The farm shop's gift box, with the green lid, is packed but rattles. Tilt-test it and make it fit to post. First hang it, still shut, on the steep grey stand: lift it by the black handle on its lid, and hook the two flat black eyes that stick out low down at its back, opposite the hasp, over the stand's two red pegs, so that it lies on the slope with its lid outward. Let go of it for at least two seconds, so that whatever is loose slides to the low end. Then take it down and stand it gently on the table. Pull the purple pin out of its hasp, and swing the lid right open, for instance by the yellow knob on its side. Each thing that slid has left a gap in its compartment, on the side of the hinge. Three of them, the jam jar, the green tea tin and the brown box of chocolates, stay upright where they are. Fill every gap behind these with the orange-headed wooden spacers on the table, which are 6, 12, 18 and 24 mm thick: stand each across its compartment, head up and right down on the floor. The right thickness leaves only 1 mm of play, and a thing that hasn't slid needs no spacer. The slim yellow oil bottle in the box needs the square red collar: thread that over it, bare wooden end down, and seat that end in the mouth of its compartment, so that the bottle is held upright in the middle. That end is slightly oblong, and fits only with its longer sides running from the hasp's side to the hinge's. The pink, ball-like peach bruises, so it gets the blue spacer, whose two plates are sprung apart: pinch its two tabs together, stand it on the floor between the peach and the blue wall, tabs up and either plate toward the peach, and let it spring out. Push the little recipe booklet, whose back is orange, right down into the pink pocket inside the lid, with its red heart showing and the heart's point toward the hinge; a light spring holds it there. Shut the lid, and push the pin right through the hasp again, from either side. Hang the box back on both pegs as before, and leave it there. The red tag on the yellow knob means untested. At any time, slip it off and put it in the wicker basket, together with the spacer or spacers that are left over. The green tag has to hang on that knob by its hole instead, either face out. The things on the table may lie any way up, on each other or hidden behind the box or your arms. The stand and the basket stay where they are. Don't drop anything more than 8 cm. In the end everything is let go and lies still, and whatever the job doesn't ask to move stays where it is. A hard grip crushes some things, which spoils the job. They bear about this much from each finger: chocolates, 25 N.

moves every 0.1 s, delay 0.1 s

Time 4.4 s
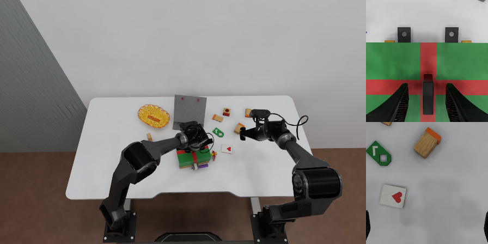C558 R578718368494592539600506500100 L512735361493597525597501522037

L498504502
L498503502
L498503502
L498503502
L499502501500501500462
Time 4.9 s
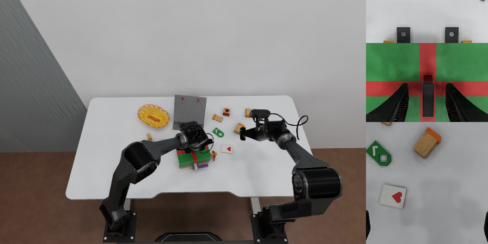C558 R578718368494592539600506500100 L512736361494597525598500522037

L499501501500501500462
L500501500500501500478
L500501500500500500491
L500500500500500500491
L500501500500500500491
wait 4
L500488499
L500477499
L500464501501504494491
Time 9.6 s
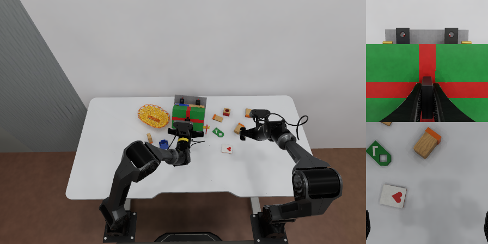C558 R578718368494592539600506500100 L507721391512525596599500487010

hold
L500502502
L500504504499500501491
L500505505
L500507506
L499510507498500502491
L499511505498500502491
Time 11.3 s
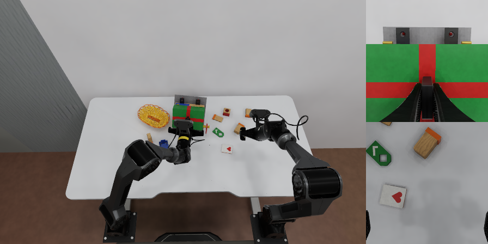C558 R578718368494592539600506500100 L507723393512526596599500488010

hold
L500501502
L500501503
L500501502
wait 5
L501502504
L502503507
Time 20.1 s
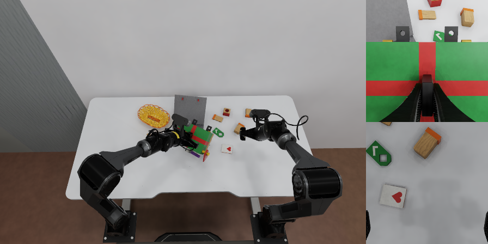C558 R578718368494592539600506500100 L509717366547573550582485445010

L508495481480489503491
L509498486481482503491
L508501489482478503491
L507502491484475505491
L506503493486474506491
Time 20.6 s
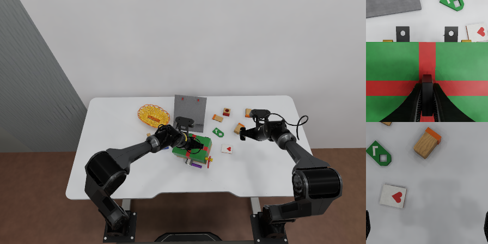C558 R578718368494592539600506500100 L510721358530590533593481468010

L505507494490475510491
L504512494493477514491
L504519495497484513491
L503523497499491510491
L503519500501497505491
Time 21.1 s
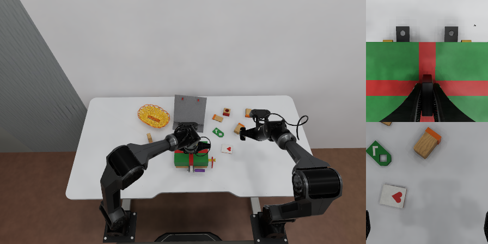C558 R578718368494592539600506500100 L510730355503597525600497499010

L504514501
L506506502502500498491
L506504502502500497491
L504503500
L502501499
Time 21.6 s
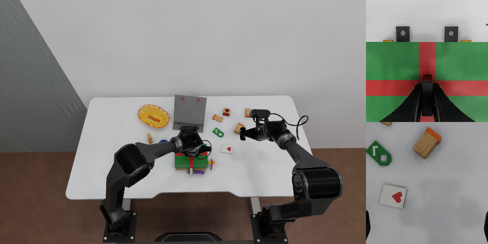C558 R578718368494592539600506500100 L511736356500597526600500501010

L502501499
L502501499
L502501499
L502501499
L502501499
L502501499
L502501499
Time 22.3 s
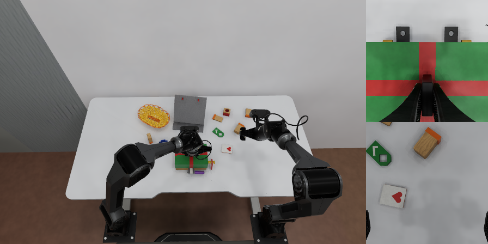C558 R578718368494592539600506500100 L511736356500597526600500501010

L502501499
L502501499
hold
L501501499
hold
R499499497502507506460
R499498495505515512460
R497496490509528521460
R496494488512537528460
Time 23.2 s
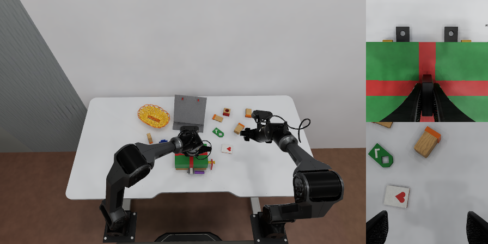C558 R578718366491591542599514491061 L511736356500596526600500501010

R493494484513543534466
R490494482513544537483
R482497476511544540495
R475501471509542543500
R454510469501531540500
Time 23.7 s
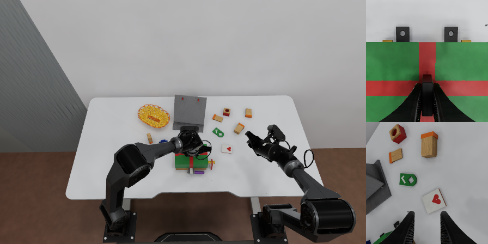C558 R573717357482575563561559447022 L511736356500596526600500501010

R439518469494520537500
R439524463487514530500
R446529456483513525500
R446536459480511514500
R443540465480509506500
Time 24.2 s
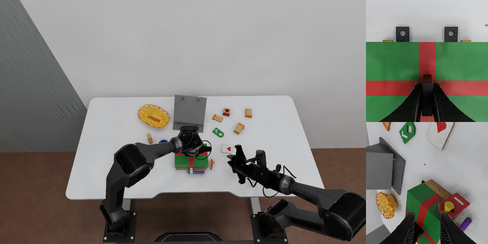C558 R548724341464571561513568428021 L511736356500596526600500501010

R443541478484510499500
R443540487487512497500
R452535497492513496500
R462532503495514496500
R475526505497511497500
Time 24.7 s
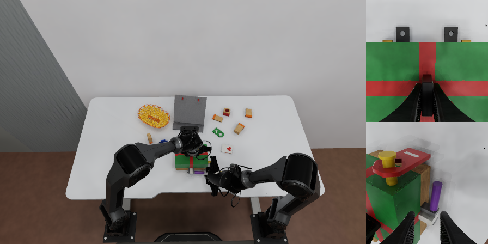C558 R525741333472583549502551414021 L511736356500596526600500500010

R483520505499509497500
R491512503500505498500
R496507501
R500504500
R500503499
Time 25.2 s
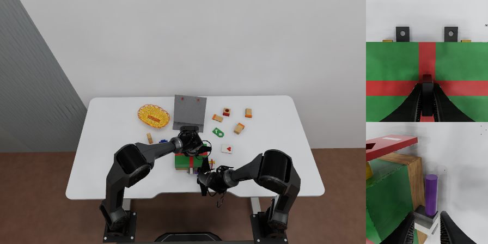C558 R520746335479584550495550413021 L511736356500596526600500500010

R500503499
R500503499
R500502499
hold
hold
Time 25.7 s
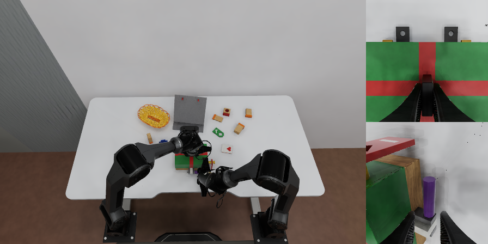C558 R520747335480584550495550414021 L511736356500596526600500500010

hold
R499506504
R499512507500499499500
R498512508
R499510507
R499508506
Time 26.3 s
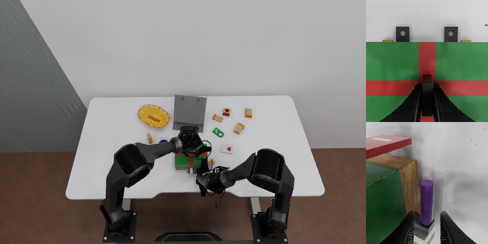C558 R519750336480584550497551414021 L511736356500596526600500500010

R499507505
R499506504
R499505503
R500505503
R500504502
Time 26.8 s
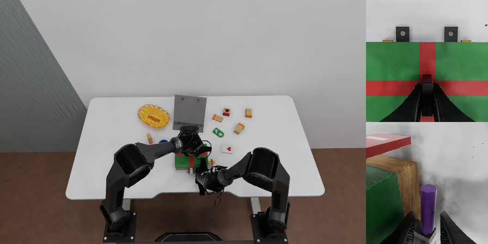C558 R518753337480584550497551414021 L511736356500596526600500500010

R500503502
R501502501
hold
hold
R501501500
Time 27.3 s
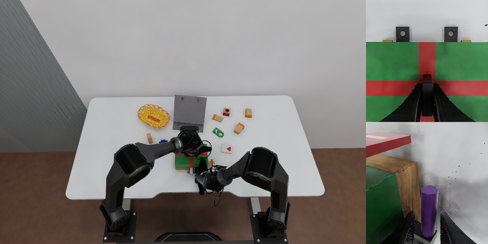C558 R518753338480584551497551414021 L511736356500596526600500500010

hold
hold
hold
R500500500500500500480
R500500500500500500480
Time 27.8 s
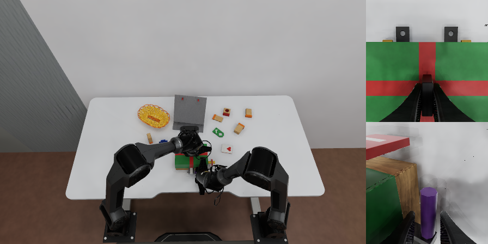C558 R518753338480584550496550414017 L511736356500596526600500500010

R500500500500500500489
R500500500500500500490
R500500500500500500490
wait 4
R509501500
R518501500
R527502499
R533502499
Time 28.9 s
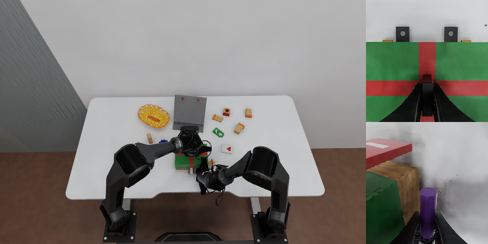C558 R520754338479584550498550414012 L511736356500596526600500500010

R534501497499500500490
R533500497
R529490493497496501490
R522478490496493504490
R522462487494486506490
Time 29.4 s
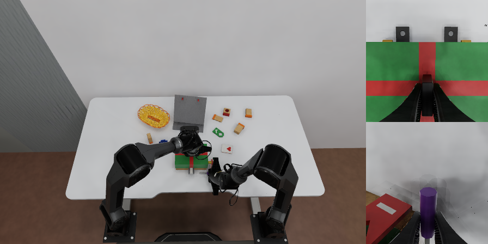C558 R533753337478586547499548412012 L511736356500596526600500500010

R525452483493480506490
R534450476496475502490
R542454468498473498490
R538484477489475489490
R528510489479476483490
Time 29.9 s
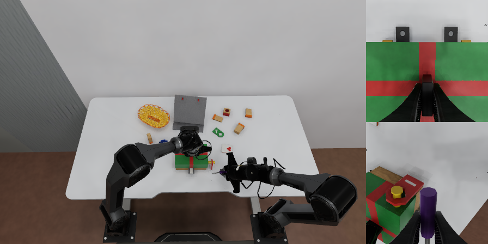C558 R546734331462587532520541411012 L511736356500596526600500500010

R511532504474480483490
R500544513473483485490
R496547513480489489490
R495544510486493493490
R497533504492497497490
